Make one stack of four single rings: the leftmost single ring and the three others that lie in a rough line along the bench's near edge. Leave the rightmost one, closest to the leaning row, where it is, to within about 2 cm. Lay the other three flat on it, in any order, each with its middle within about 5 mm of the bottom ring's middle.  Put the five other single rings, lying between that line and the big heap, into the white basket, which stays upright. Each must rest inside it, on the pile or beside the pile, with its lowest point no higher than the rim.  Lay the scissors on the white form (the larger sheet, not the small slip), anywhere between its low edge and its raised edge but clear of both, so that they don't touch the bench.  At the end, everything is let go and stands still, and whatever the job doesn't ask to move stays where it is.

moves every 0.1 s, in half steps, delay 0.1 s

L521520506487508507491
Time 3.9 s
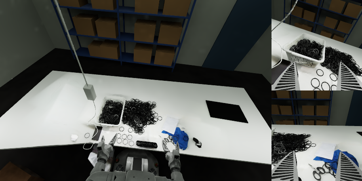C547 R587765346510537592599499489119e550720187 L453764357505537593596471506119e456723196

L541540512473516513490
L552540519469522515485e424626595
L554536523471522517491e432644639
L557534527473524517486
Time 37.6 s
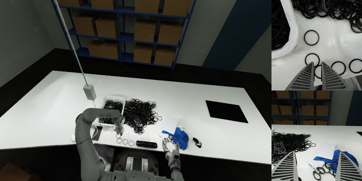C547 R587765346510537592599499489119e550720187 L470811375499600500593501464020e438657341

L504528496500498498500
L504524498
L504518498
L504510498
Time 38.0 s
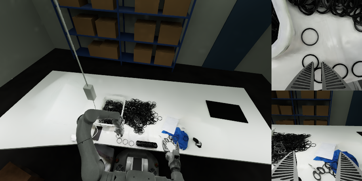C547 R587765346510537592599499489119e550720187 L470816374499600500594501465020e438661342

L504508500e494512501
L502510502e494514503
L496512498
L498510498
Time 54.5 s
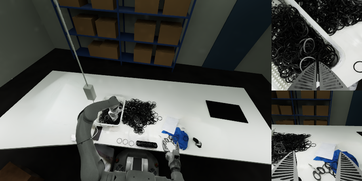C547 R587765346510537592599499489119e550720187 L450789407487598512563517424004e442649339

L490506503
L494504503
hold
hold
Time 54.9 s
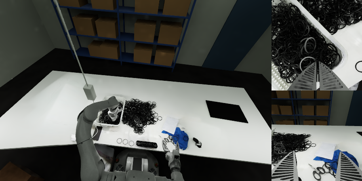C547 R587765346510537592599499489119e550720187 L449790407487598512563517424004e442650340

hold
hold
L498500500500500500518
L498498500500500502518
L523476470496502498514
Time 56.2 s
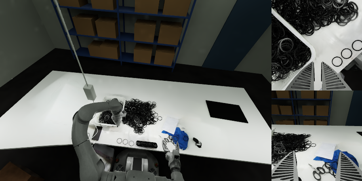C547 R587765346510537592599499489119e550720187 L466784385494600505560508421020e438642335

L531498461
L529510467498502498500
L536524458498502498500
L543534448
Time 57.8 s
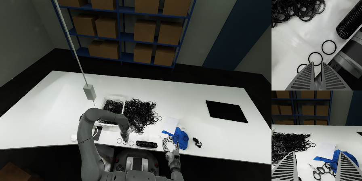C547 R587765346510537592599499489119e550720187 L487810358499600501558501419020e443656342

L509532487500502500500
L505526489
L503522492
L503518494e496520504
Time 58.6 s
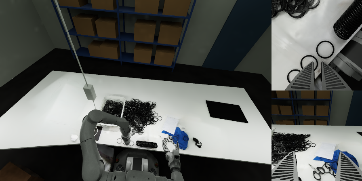C547 R587765346510537592599499489119e550720187 L489817356500600500558501418020e444663344

L500508500
L500506500
L500506500
L500504500
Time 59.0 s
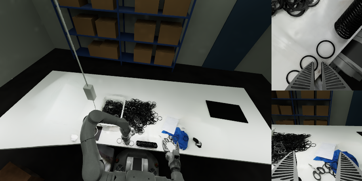C547 R587765346510537592599499489119e550720187 L489819356500600500557501418020e444664345

L500504502
hold
hold
hold
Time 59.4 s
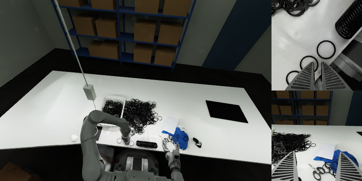C547 R587765346510537592599499489119e550720187 L489820356499600500557501418020e444664345

hold
L500500500500500498495
L500500500500500498495
L500502498498500500493
hold
L500502496500500500488
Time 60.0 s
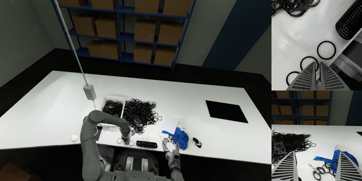C547 R587765346510537592599499489119e550720187 L489820357500600500557501418011e444664345

L499500494500500500490
L500500496500500500495
L500500496498500500496
hold
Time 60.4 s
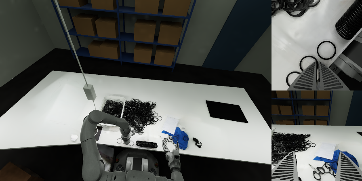C547 R587765346510537592599499489119e550720187 L489820356500600501557501418005e444665345

hold
hold
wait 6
L500480498
L500460498
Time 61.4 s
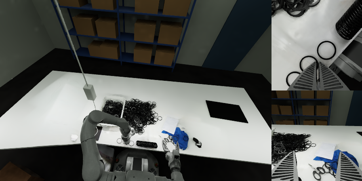C547 R587765346510537592599499489119e550720187 L488819355500600499557500418005e445664345

L530464497
L554478493
L550490493
L540502496
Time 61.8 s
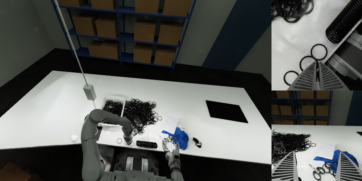C547 R587765346510537592599499489119e550720187 L495814353500600499557499418005e447661344

L538508497e521518506
L534508497e517518507
L524508496
L518504498
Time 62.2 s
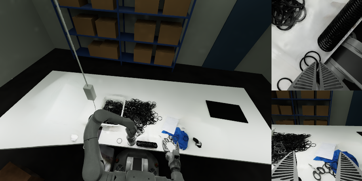C547 R587765346510537592599499489119e550720187 L502815352500600499557499418005e452664346

L516504501
L512502503
L506504503
L503508506
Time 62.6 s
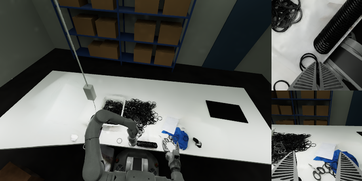C547 R587765346510537592599499489119e550720187 L504816351500600499557499418005e454665346

L503512506
L501510508
L499508508
L501508508
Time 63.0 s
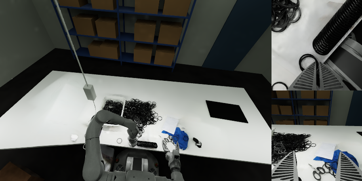C547 R587765346510537592599499489119e550720187 L505818351500600499557499418005e455666346

L501504508
L501502508
L501500508
L501500506
L501500506
L501500506
L501500506
L501500506
L501500506
L500500504
hold
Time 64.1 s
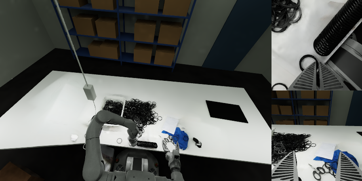C547 R587765346510537592599499489119e550720187 L505818351500600499557500418005e455667346

hold
hold
L498500502502500500517
L498500502502500500517
L500500502500500500513
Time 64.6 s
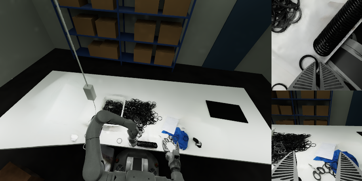C547 R587765346510537592599499489119e550720187 L505818351500600500557500418014e455667346

L500498504
hold
hold
hold
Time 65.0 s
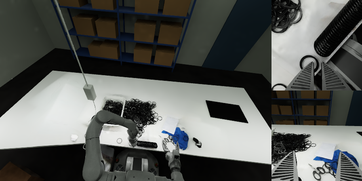C547 R587765346510537592599499489119e550720187 L505819352500600500557500418020e455666346

L498484500
L500468500
L472472505500496500500
L441484513500494500500
L423492517500492500500
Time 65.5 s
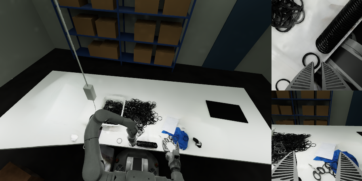C547 R587765346510537592599499489119e550720187 L501814352500600500558500419020e451663345

L427492515500492500500
L427492515500492500500
L431492514500494500500e430502482
L457494508e451506488
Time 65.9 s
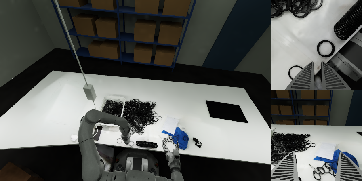C547 R587765346510537592599499489119e550720187 L485813357500600501562501421020e439661343

L464508503498496500500
L462516503
L460516504
L468514501500496500500
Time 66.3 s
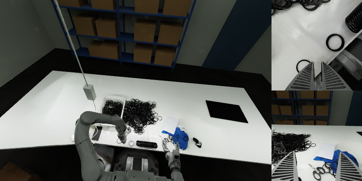C547 R587765346510537592599499489119e550720187 L478815358500600500563501422020e432663341

L472512501
L480510502
L486508501
L492506499
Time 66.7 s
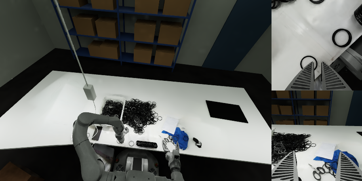C547 R587765346510537592599499489119e550720187 L474816359500600501564501423020e429664340

L496508498
L498512498
L500514498
L502512498
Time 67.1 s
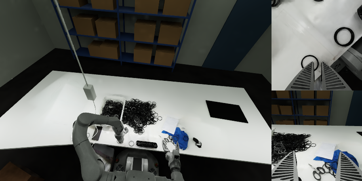C547 R587765346510537592599499489119e550720187 L473818359499600501564501423020e429665340

L502510498e494514501
L502508498e494512501
L496508496
L494506499
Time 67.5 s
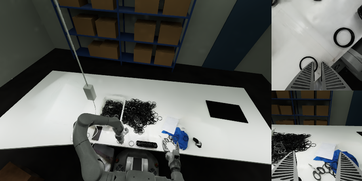C547 R587765346510537592599499489119e550720187 L474819359500600500564500423020e429666340

L496504500
hold
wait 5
L498500500500500500494
L498500500500500500494
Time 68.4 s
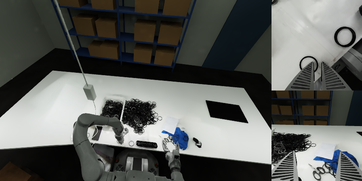C547 R587765346510537592599499489119e550720187 L473820359500600500564501423018e429667341

L500502500500500500493
hold
L500502498500500500488
L500502500500500500490
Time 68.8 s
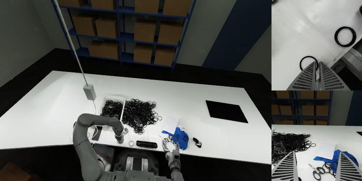C547 R587765346510537592599499489119e550720187 L473820359500600500564501423005e428667341

L500500500500500500495
L500500500500500500496
L500500500500500500496
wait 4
L500478500
L500454500
L532462495
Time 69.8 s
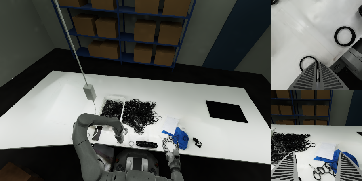C547 R587765346510537592599499489119e550720187 L473816358499600500564500423005e430665341

L562480492
L575492487
L573498485e542514518
L575498485e544518516
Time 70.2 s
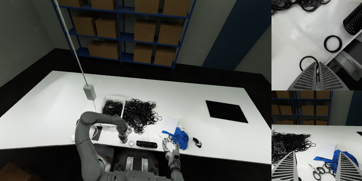C547 R587765346510537592599499489119e550720187 L484813357499600501564501423005e434664342

L572502479
L545502488
L539504490
L543506492
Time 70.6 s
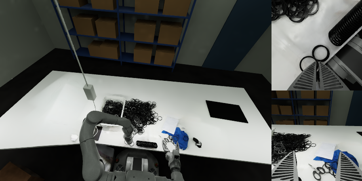C547 R587765346510537592599499489119e550720187 L495813354499600500564501423005e443666345

L545506492
L537506493
L531504493
L526504494
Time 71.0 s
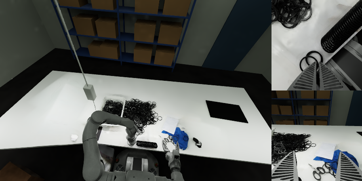C547 R587765346510537592599499489119e550720187 L502814353499600500564501423005e448667346

L522502496
L516500497
L508504499e498512502
L506510499e496514502
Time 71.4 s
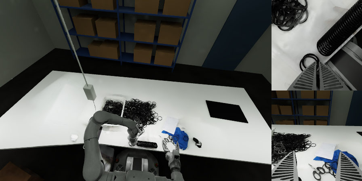C547 R587765346510537592599499489119e550720187 L505815352500600501564501423005e450669346

L500514498
L500510498
L502508498
L502506498
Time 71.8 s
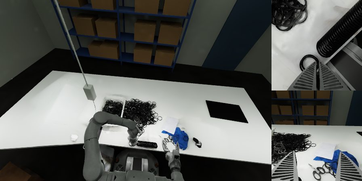C547 R587765346510537592599499489119e550720187 L505817352499600500564501423005e450671347

L502504500
hold
hold
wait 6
L500500500500500500517
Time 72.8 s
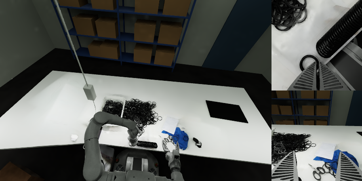C547 R587765346510537592599499489119e550720187 L505817352500600500564501423005e450671347

L500500500500500500517
L500500500500500500513
hold
hold
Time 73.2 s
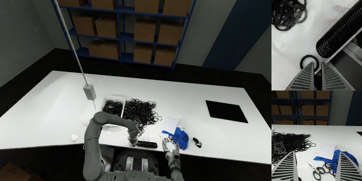C547 R587765346510537592599499489119e550720187 L505817352500600500564501423020e449670347

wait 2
L500484500
L500468500
L470466503500494500500
L440474505500488500500
L424480505500484500500
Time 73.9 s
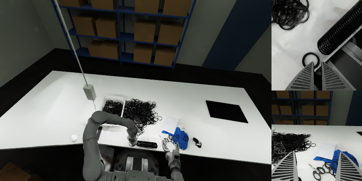C547 R587765346510537592599499489119e550720187 L500813352500600500567500426020e445667345

L448484507500488500500
L449482509502488500500
L436482506502486500500
L426480509502484500500
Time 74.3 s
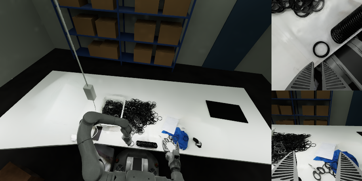C547 R587765346510537592599499489119e550720187 L490811352500600499572500431020e435665342

L451482511502488500500
L451482509500488500500
L434482504500486502500
L426480505500486500500
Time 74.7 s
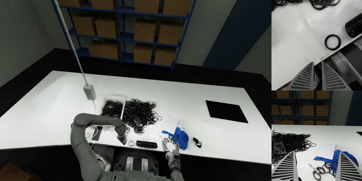C547 R587765346510537592599499489119e550720187 L479808353500600500579500438020e424663337

L448482505500490500500
L450482503500490500500
L438482502500486500500
L428480505500484500500
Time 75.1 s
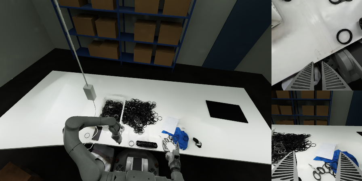C547 R587765346510537592599499489119e550720187 L465805353500600499584500446020e413662330

L450484505502490500500
L450482505502490500500e456506458
L438482502500488500500
L426480505500484500500
